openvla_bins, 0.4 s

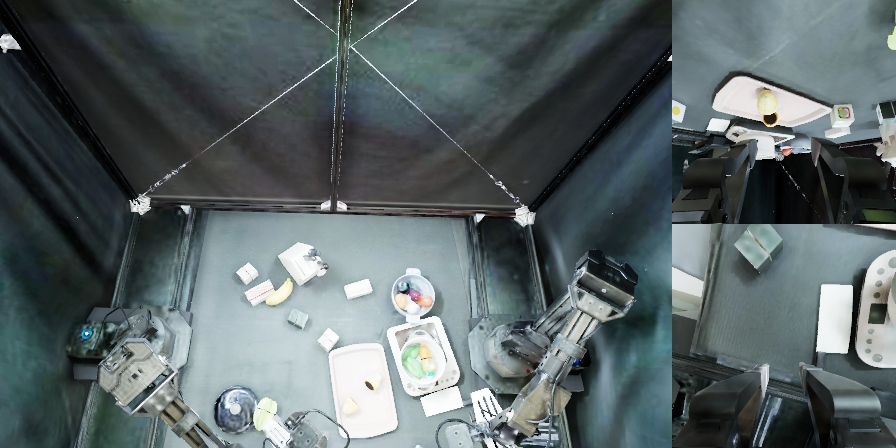R 329 473 1040, -11 46 88, -27 -87 42, 26. L -47 460 1029, 51 -20 83, -71 -65 28, 52. Camera 1241, 3 -44 -90

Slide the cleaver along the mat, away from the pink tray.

125 137 120 128 128 128 107 128 128 128 128 128 128 205
